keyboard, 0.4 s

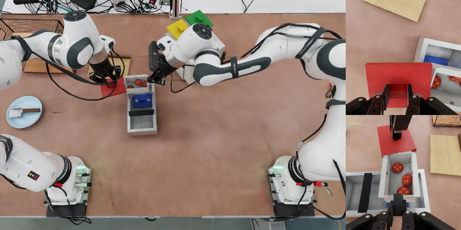R -97 838 483, -57 82 -4, -6 0 100, 17. L -285 842 463, 6 99 -13, 96 -3 27, 32. Camera 1044, 0 94 34, 100 0 0

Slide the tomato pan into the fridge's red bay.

R> s1 x17 L> r1 w3 e2 l1 x32
